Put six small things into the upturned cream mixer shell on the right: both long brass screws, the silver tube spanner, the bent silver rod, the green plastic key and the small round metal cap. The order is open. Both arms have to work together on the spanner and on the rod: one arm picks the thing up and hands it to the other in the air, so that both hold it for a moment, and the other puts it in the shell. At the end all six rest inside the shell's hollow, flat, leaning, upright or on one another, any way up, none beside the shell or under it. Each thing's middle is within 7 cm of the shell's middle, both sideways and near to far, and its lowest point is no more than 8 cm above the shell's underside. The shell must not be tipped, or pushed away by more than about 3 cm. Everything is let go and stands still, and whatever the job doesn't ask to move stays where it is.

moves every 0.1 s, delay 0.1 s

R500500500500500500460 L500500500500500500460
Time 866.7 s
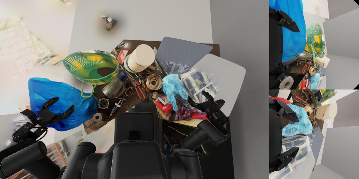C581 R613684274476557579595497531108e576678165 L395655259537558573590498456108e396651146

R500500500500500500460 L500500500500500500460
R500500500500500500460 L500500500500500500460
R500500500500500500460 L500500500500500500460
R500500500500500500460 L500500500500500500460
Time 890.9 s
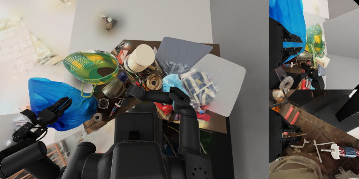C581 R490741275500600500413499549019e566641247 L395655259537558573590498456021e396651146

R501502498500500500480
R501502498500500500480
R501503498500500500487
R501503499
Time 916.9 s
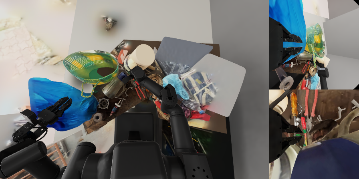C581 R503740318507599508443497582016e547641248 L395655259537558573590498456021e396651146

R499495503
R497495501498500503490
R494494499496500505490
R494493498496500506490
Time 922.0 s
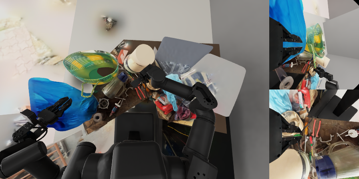C581 R529706300502600496439505579016e589623246 L395655259537558573590498456021e396651146

R542482495498502501490e530483486
R518492498e513492493
R503498499
hold
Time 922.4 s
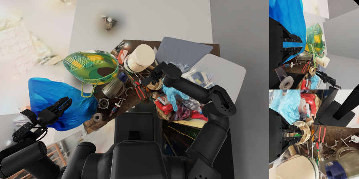C581 R536703299501600494440505580016e597619242 L395655259537558573590498456021e396650146

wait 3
L500499504501501503500e497498502
L499495514502505510500e488493506
L502490527504511520500e476484513
L510485539507517528500e468477520
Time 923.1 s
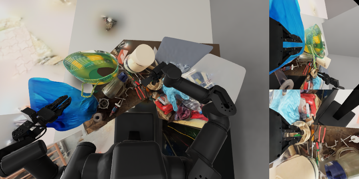C581 R536703299501600494440505580016e597619242 L394652265532560573586513451021e391647149

L524484546509523533500e463471526
L542484548510528536500e462466534
L559488545511533537500e463463540
L574495536512537535500e468463543
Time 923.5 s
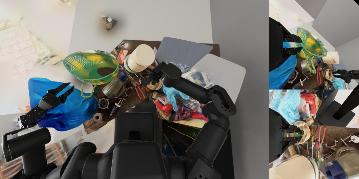C581 R536703299501600494440505580016e597619242 L408644285527563573544559432021e377635162

L582505523510538532500e475465544
L582514509508536527500e481468544
L574517497507533522500e487473538
L557518491505526516500e492480529
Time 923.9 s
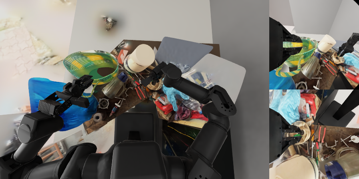C581 R536703299501600494440505580016e597619242 L439647290537565566481575436021e369623177

L535514492502516509500e496488519
L514508495500507503500e499496508
L503502498
hold
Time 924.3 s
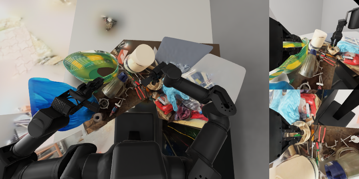C581 R536703299501600494440505580016e597619242 L448650288541567562467574442021e367619183

hold
hold
L501501502501500501500e499498503
L504501505502502503500e499495509
L510502509505506507500e498490517
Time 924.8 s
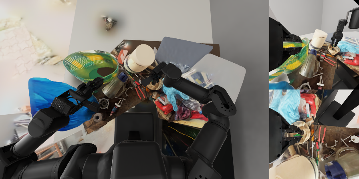C581 R536703299501600494440505580016e597619242 L448650289540567562465574443021e367618185

L515504513508510510500e498486524
L522508515509513512500e499483531
L528512515510516514500e501480537
L536516513512520516500e504478543
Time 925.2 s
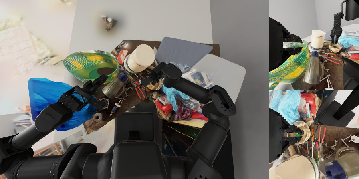C581 R536703299501600494440505580016e597619242 L456652296540564565444574462021e367612196

L542522509513524517500e508477547
L548529502512528519500e513475551
L549535496513531521500e519474554
L551541488513534521500e525475555
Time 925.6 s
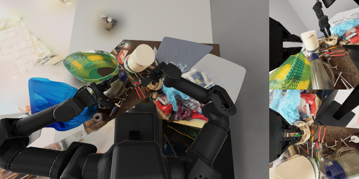C581 R536703299501600494440505580016e597619242 L475661298548562561419559504021e373602216

L547554476510537522500e531478554
L541560467509539522500e537480552
L532565461508540522500e542483550
L520569456507541523500e546485547
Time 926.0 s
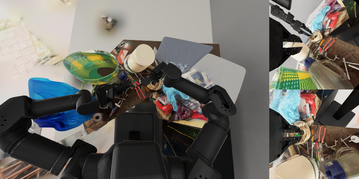C581 R536703299501600494440505580016e597619242 L494686284558572539427524564021e389593238

L507570455506541524500e549489542
L495568457505540524500e551492537
L485563462504538523500e551494532
L476556469503535522500e550496526
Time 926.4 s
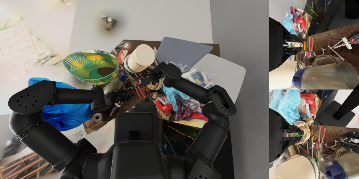C581 R536703299501600494440505579016e597619242 L492712267546587514470500595021e409590252

L471548476503532521500e547498520
L470540484503529519500e542500516
L472532490502524516500e537501512
L475524495502519513500e530501508
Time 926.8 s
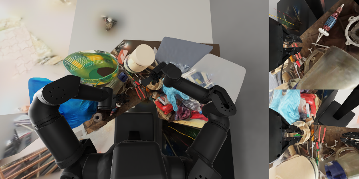C581 R536703299501600494440505579016e597619242 L482726262529596505506493600021e423589258

L481516498502514510500e522501505
L489509499501509506500e513501503
L495504499500504502500e506501501
L498502499
